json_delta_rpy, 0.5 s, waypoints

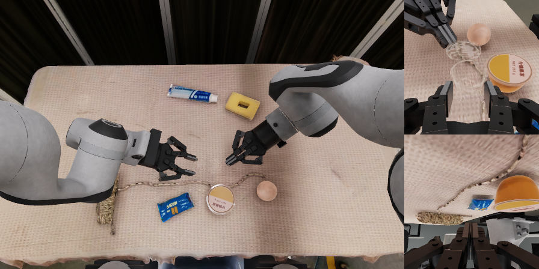R 362 -94 100, -45 74 -49, -85 -52 0, 1. L 341 32 111, -12 -86 -50, -99 14 0, 33. Camera 157 -12 828, 37 1 -93, 1 -100 -1

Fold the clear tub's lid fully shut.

{"right": {"position": {"x": -14.7, "y": 30.8, "z": 35.9}, "rotation": {"roll": -0.3, "pitch": -0.2, "yaw": -0.2}, "grip": 0.00}, "left": {"position": {"x": -0.1, "y": 0.0, "z": 0.0}, "grip": 0.00}}
